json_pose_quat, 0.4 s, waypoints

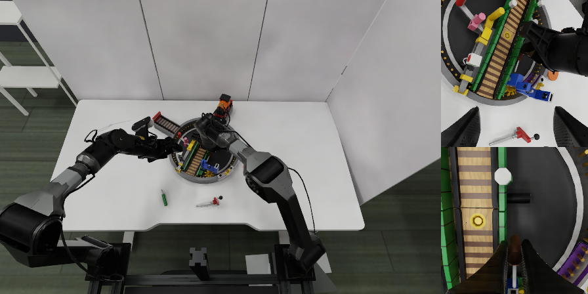R 391 -18 78, 18 -5 -98, -37 -93 -2, 10. L 302 110 207, 32 -55 -77, 3 -81 59, 60. Camera -106 -36 939, 51 -2 -86, 1 -100 3
{"right": {"position": [0.391, -0.018, 0.078], "rotation": [0.006, 0.978, -0.189, 0.091], "gripper": 0.010}, "left": {"position": [0.302, 0.110, 0.207], "rotation": [0.302, 0.939, 0.066, 0.149], "gripper": 0.060}}

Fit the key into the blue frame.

{"right": {"position": [0.389, -0.017, 0.079], "rotation": [0.003, 0.978, -0.189, 0.092], "gripper": 0.000}, "left": {"position": [0.303, 0.110, 0.207]}}
